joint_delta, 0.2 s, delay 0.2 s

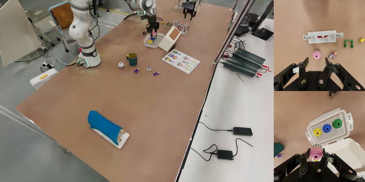R joints 29 20 26 -117 -33 133 -80, 385 -57 132, 25 -10 -96, 37 93 0, 53. L joints -10 16 -2 -123 5 140 88, 564 423 110, 1 2 -100, -98 21 0, 67. Camera 861 -1148 858, -32 50 -81, 86 50 -3

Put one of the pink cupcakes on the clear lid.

R516578488556464510502501 L515538499514487522532499
